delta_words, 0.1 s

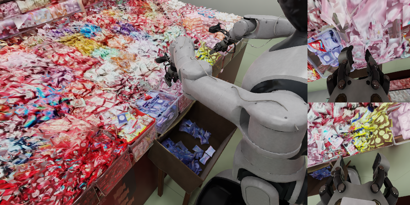R 383 618 1115, -35 82 46, 80 0 60, 90. L 101 696 905, -13 97 20, 85 0 53, 33. Camera 882, 0 69 73, 100 0 0

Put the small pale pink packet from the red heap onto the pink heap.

R right 0 tipaway 0 L up 2 tipaway 0 open 13
